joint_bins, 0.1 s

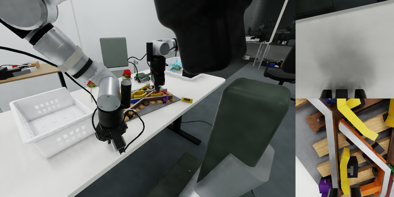R joints -46 -33 63 -104 -35 86 -73, 216 -85 86, 0 0 -100, 85 -53 0, 16. L joints -51 67 -114 -107 -9 42 157, 118 311 20, 17 -3 -98, 19 98 1, 28. Camera -295 509 447, 62 -62 -48, -70 -71 0

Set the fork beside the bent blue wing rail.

128 128 128 128 128 128 128 45 128 128 128 128 128 128 128 82
